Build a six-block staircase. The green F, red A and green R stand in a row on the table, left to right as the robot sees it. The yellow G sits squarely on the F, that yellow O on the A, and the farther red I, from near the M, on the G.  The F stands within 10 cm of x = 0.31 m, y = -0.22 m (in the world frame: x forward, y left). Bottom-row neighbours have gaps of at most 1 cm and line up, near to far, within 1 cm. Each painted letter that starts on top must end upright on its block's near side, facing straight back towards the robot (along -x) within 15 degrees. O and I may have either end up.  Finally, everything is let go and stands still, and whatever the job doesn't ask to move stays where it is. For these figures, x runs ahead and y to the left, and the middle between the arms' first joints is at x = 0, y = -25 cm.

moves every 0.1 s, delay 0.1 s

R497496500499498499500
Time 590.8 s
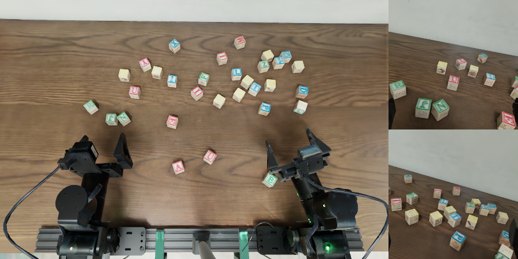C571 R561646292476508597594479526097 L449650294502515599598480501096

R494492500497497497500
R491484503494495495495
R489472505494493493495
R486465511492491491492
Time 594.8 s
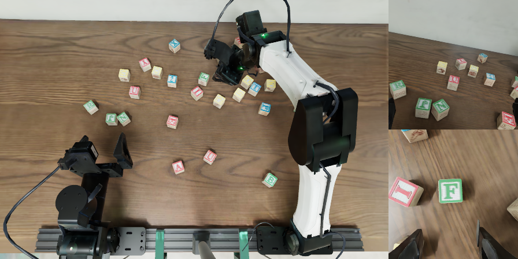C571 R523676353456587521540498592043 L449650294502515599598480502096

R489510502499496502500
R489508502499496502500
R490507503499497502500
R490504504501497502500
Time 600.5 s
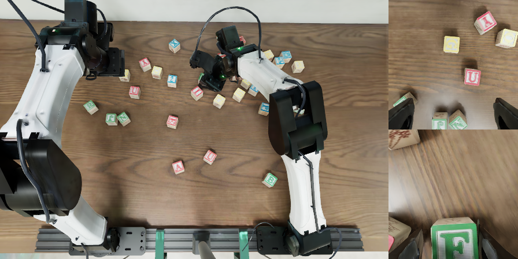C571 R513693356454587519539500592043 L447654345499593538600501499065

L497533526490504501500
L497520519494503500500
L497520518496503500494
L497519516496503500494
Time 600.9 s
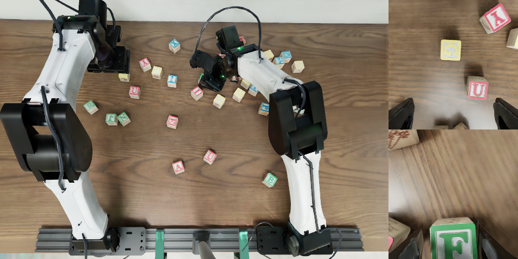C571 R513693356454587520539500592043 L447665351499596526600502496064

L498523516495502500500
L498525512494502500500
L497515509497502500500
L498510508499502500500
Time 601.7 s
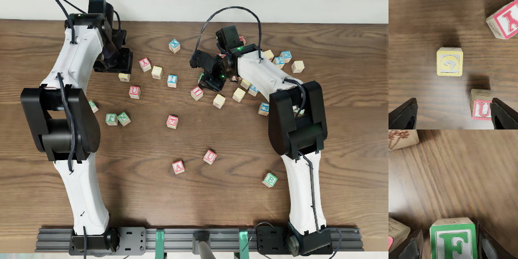C571 R513693356454587520539500592043 L447675355499598518600502494060

L498511506498501499500
L498508506
L498505508501501499500
L498502508
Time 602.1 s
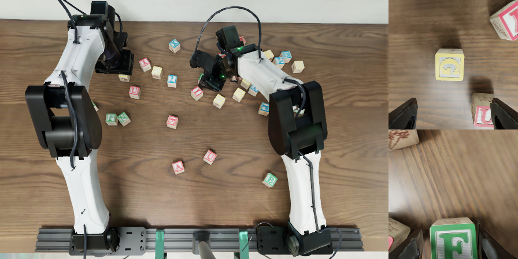C571 R513693356454587520539500592043 L447678356499599515600502494060

L498501508
L498500508
L498501507
L498502507
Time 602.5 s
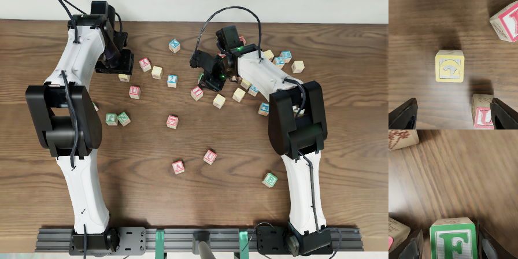C571 R513693356454587520539500592043 L447678356499599516600502494060

L498502506
L498502506
L498502506
L498502506
L498502506
L498501506
L498502506
L498501505
L498501505
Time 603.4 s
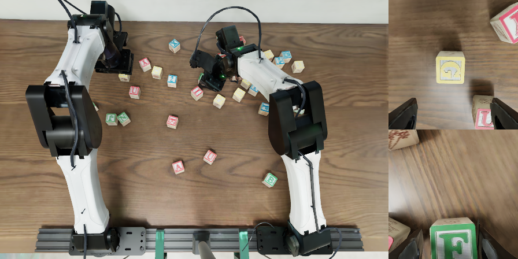C571 R513693356454587520539500592043 L447678357500599516600501493060

L499501505
L499501505
L499501505
L499500505
L499501505
L499500505
L499501505
L499501504
L499501504
L499501504
L499501504
L499501504
L498504506
L498507509502501500500
R500500500500499500471 L498514511
R501500499500499500471 L498520512
R500500499500499500485 L498528508499502500500
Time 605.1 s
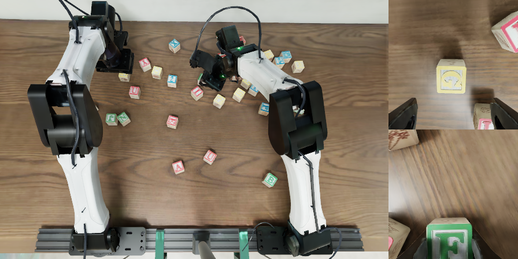C571 R512692357454587520539500592029 L447680359500598518600502493060

R500500499500499500485 L497534506
R501488499501499500486 L498532503498502500500
R500476499502499501490 L499530498497501499500
R500464500503499501490 L499525495496501499500
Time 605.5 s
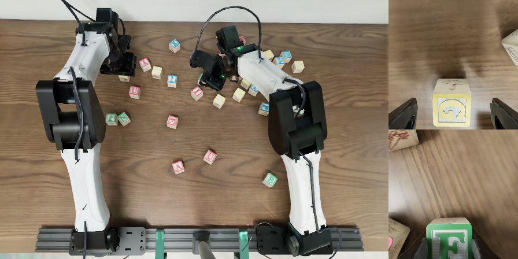C571 R513692356454587519539500592029 L447689362500598518600502492060

R500451501504500501490 L499520495496501499500
R502446496504502501490 L499514496497501500485
R504443491505504502490 L499510497498500500485
R507445483505509502490 L499508497499500500461
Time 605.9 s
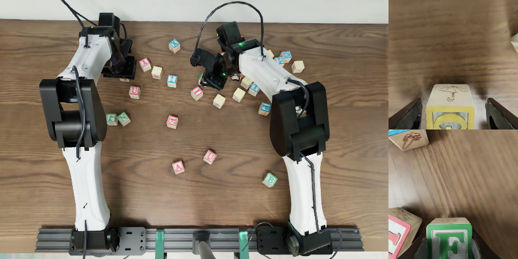C571 R513687355455587518540502592029 L447692361500599516600501491049

R511455473503513501490 L499508498499500500468
R515470465501517501490 L499508497498500500484
R518479460500519500490 L499508496498500500485
R521487456499521500490 L498496500500500500485
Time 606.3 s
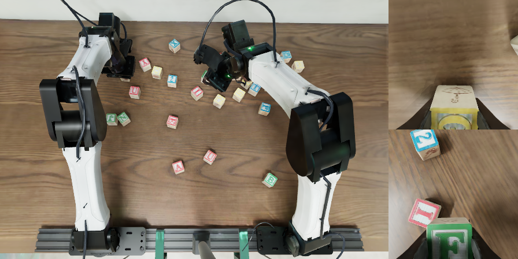C571 R515676347456586527550499587029 L447692361500599517600502491030

R522490456499521500490 L497483504503499500490
R519492466499518500490 L497480505503499500490
R519493467499518500490 L493474501503497500490
R520494464500519500490 L489467498504494501490
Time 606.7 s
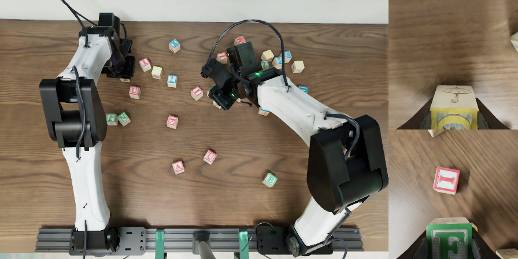C571 R520675335461586533564499577029 L447692361500599516600501491030

R520495462499518500490 L488464496504493501490
R521494462500519500490 L485458493505490501490
R522495461501520500490 L483458488504488501490
R524497459500521500490 L481461485502487501490
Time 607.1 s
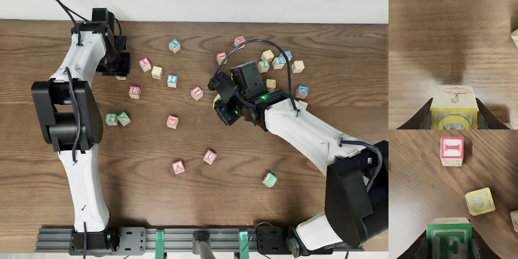C571 R525675323467586538576500565029 L444686359500599517600501497030

R524497459500521500490 L476465482502484501490
R525498460500522500490 L473469480503482501490
R526500459500522499490 L471470477503481501490
R521500471500518499490 L478475484503485502490
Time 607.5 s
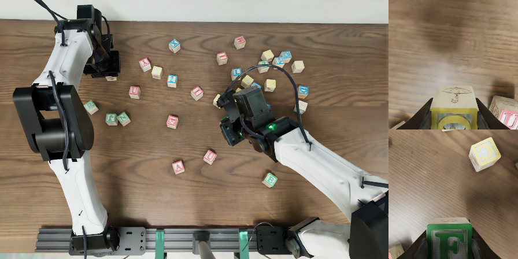C571 R529675309473587542586501551029 L438679353498599516599501511030

R522502471500518499490 L476478484504485502490
R524506466500520499490 L473482480503483502490
R526507460500521499490 L468482477503481502490
R526511463501522499490 L464482475504479502490
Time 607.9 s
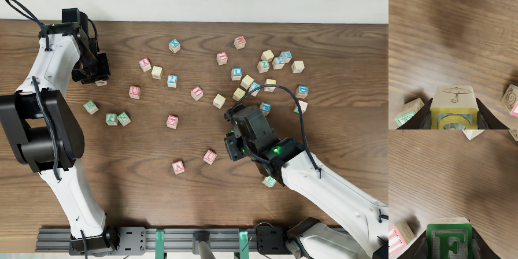C571 R533675299480587545593502538029 L431676347495599515597501526030

R526516466501523499490 L463484473504479502490
R526519469501523498490 L466487473503480502490
R525523473501522498490 L465489472503480502490
R523526477501521499490 L465490472503480502490
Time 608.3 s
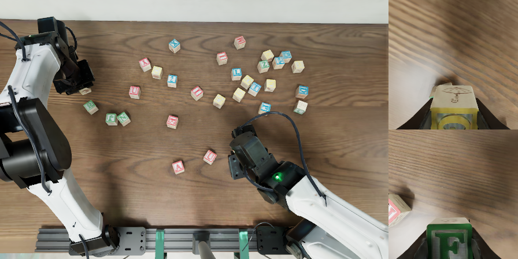C571 R537680287489588547598501521029 L420674339492599515589500545030

R522527481502519499490 L466490472502481503490
R519524486502516499490 L466493473502480503490
R518523489501513498490 L466496472503479503490
R517521491501510497490 L469498474502481503490
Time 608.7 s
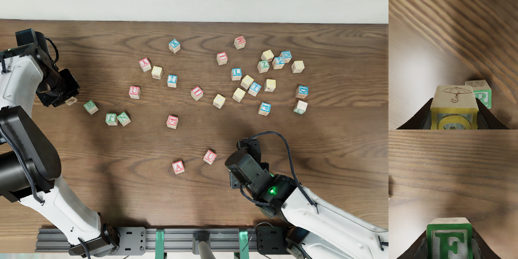C571 R540688282494588548600503507029 L409675330489599513579500561030

R516517493501507497490 L469503473502480502490
R514514494501505497490 L470508475503480502490
R513510496501504496490 L475508477502482502490
R513508496501503496490 L481514480500484501490
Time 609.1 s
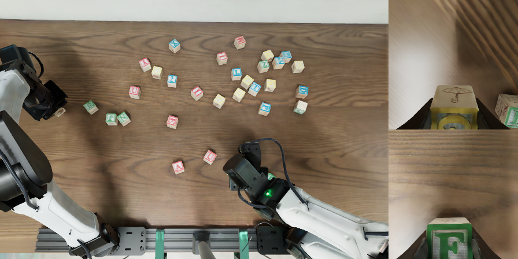C571 R541692281497588548600503502029 L400680323487598512565500576030

R513505496501502497490 L484521484499486501490
R513505495500502497490 L486527484498488500490
R512505495500502496516 L488529484497490500490
R512505495500502497516 L491529486497493500490
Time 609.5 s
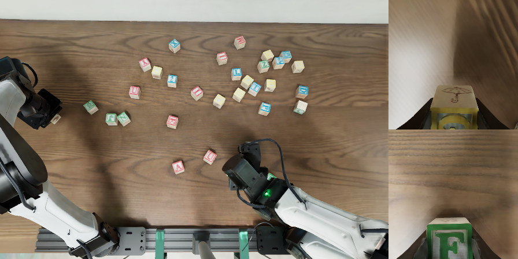C571 R541692281497587549600503501031 L395685319485598512555498583030

R510501498498501498516 L494521491497495500490
R507497501496501498505 L496515493497496500490
R505496501496500499500 L497510494498497501490
R500492505493500501511 L496507495498498501490
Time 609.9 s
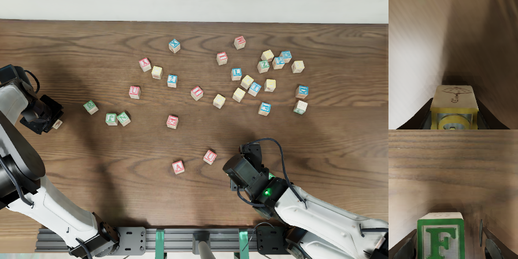C571 R542693280499589546600501500048 L393691318486599510552499585030

R502493502487500500511 L497506494498498501490
R502494502482499500512 L497506494498498501490
R500495501479498502507 L497505494498498501490
R499497500477497503500 L498506494498498501490
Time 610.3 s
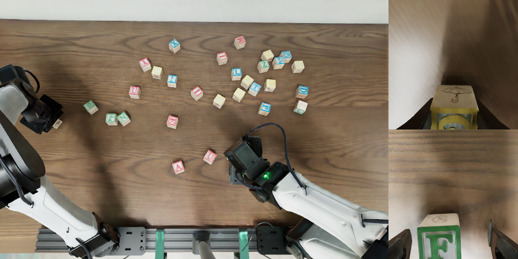C571 R543691281501595531600499497064 L393691318486598510552498585030

R497499499476497503500 L498506493498498501490
R497499499476496504500 L498506493498498501490
R497499498475497504500 L498505493497498501490
R498499498475497504500 L497505494498498501490
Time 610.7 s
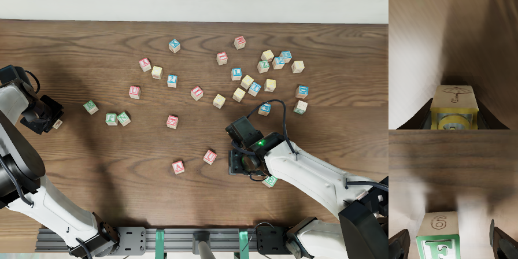C571 R543691281502600503600498497065 L393691318486598510552498585030

R497499499476497505500 L497504494498498501490
R497500499476498505500 L497504494498498501490
R498501499476498505500 L497504494498498501490
R498503499479498505500 L497505494498498501490
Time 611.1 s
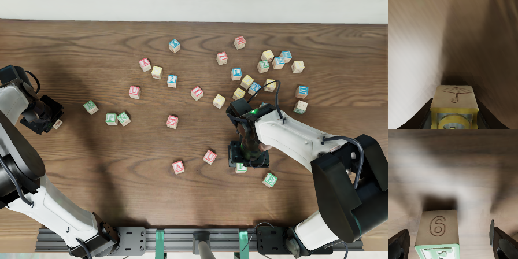C571 R543691281501596473600498497065 L393691318486598510552499585030

R499504499481497504500 L497505494498498501490
R499504498486498503500 L498504495
R500505499490498502500 L499504495
R502501498494499502500 L499504495
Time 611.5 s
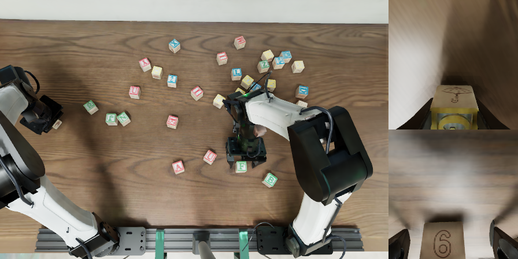C571 R542694281501589454600499499065 L393691318485598510552499586030

R503500498497500502500 L499505495
R503500498 L499504495
R503500497 L499504495
R503500497 L499505495
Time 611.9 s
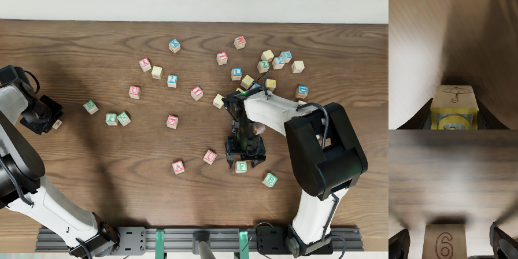C571 R542694281501588452600499500065 L393691318485598510552499586030

R503500498 L499505495
R503500498 L499504495
R504500498 L499504495
R503500498 L499504495
R503500498 L499504495
R503500498 L499504495
R504500498 L498504496
R503500497 L498503498
R503500498 L499502499
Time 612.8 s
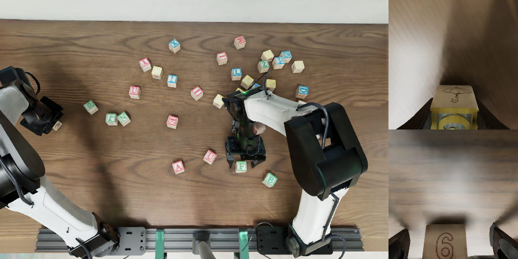C571 R542694281500588452600500500065 L393692317485598509551500586030

R503500498
R503500498
R503500498
R503500498
R503500498
R503500497
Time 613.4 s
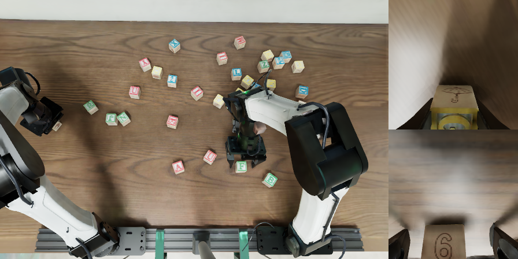C571 R542694281499587452600500499065 L393692317485598508551500586030

R502500497
R501500497
R501500497
R501500497
R501500497
R501500497499500499477 L500500500500500500515
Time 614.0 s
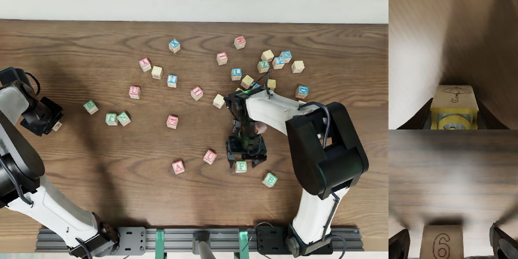C571 R542694281499587452600501499065 L393692317485598508551500586030

R501500497499500499477 L500500500500500500515
R501500497499500499488 L500500500500500500511
R501500497
R501500497
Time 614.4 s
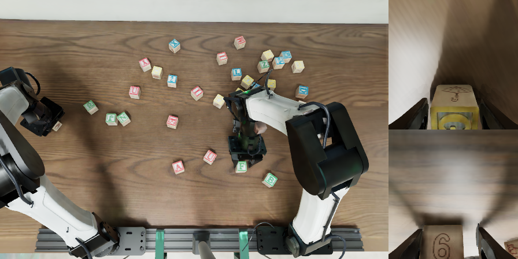C571 R542694281499587452600501499042 L393692317485598508551501586043

R501500497
R501500497499500499472 L500496504500503499505
R501500497499500499472 L500492507501506498505
R501500498499500500486 L500491507500511496513
R501500499500499500486 L499489509500515495512
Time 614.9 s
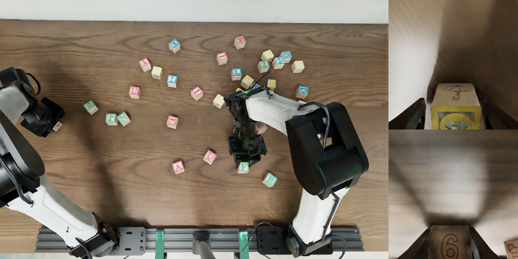C571 R543694281499587451600500499029 L393692316486599507552502585050

R499493501502499500486 L499489510499520494519
R498485503504500501490 L501489509497524493514
R496478506508499500490 L501490509497527492514
R493472510512499500490 L501491510497528492508
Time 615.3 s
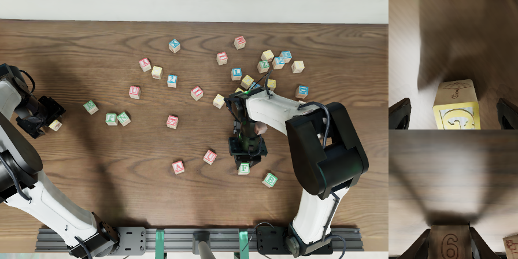C571 R543693280500587450600500499029 L393691316494600502568503574075

R489469514518499500490 L501492510497529493500
R486470516522500500490 L502493509496530493500
R485470519526501499490 L501493509496530494500
R485471520527502499490 L501494509495529494500
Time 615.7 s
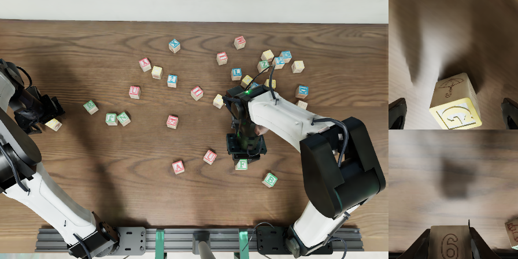C571 R539685283499593464600501501029 L393690316501600494583503556078

R484472523528503499490 L501494509495529495500
R483473525529503499490 L501495509495529496500
R485478523525503499490 L500495508496526497500
R489482520521503499490 L501495508496523498500
